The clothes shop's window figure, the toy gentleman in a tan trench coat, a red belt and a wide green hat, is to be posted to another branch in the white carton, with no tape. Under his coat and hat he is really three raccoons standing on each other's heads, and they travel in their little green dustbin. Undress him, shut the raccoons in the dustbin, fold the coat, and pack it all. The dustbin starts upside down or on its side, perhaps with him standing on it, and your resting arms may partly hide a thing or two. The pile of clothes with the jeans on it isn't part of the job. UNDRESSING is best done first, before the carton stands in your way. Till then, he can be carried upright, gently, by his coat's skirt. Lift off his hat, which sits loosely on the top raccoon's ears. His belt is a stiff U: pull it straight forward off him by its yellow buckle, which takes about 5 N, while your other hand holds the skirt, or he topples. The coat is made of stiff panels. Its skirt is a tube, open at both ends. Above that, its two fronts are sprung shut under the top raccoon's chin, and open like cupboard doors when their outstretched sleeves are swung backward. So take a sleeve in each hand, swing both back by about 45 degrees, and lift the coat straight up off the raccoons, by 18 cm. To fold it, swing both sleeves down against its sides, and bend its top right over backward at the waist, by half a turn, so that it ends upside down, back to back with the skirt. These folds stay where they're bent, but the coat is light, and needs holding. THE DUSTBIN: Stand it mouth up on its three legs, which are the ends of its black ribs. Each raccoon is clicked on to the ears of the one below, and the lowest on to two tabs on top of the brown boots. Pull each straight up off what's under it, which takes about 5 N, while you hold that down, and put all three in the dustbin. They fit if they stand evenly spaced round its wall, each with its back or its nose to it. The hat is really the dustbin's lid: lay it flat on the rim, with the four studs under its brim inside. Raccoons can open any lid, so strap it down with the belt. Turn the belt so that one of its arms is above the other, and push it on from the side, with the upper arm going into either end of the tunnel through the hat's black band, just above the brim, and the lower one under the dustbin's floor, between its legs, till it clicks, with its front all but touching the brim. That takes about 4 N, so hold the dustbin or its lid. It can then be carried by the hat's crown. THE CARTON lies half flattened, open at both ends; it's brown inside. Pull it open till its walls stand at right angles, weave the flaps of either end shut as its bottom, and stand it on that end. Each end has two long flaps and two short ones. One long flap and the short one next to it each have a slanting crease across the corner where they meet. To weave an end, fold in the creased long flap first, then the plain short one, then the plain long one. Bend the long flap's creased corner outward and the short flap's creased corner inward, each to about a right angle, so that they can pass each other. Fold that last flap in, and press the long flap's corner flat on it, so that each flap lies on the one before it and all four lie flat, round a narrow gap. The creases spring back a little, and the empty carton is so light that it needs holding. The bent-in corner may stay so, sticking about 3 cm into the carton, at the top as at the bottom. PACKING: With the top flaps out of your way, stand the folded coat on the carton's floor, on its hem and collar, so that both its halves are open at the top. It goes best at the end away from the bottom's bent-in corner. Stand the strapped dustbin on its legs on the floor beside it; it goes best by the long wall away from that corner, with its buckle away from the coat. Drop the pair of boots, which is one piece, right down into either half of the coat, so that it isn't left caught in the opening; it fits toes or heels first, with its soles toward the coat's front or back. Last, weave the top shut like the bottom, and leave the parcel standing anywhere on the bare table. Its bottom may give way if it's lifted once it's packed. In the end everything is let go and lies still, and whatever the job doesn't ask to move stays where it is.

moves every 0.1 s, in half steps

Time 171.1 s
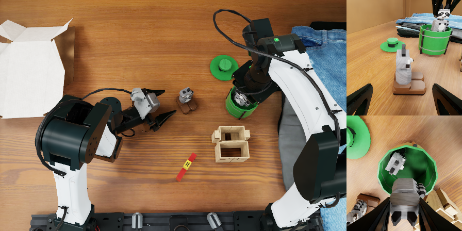C571 R553689330499600505563504423032 L500700329588514545545500411069

R499554496494500499500 L482472460509526498500
R497554497494500499500 L497488471506520501500
R495556494492498499500 L496502480501512502500
R495554494492498499500 L497502490501508502500
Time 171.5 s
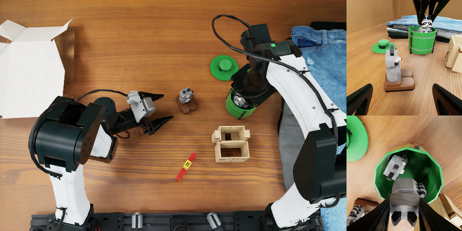C571 R552693330499600507563506423032 L499699325592513537537500407069

R495556494492498499500 L495502494
R496552493490500498500 L495502497
R498546491490500498500 L493502498
R498540488489500499500 L493502498
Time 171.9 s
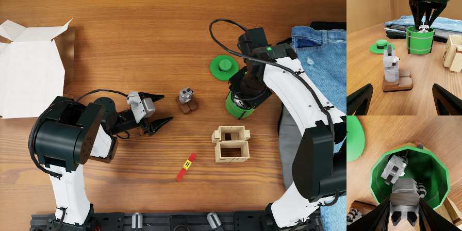C571 R552696330499600506564505423032 L499699325593513536536499407069

R501536486487500497500 L494502499
R501532486489500499500 L494502499
R501532489489500499500 L493502501
R501532489489500499500 L494502499
R499530490490500498500 L494502499
R499530490490500498500 L494502499
R499530490490500498500 L494502499
R502530490490500498500 L493502501
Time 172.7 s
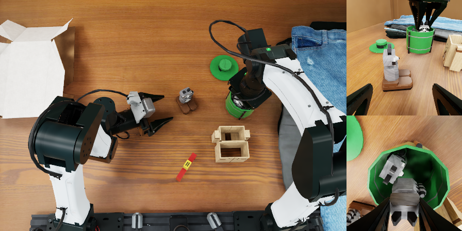C571 R552696329499600506564505423032 L499700325593514535536499407069

R502530490490500498500 L494500499
R502530490489500499500 L497496500
R502530490489500499500
R501530492490500498500
R501530492492500499500 L497496500
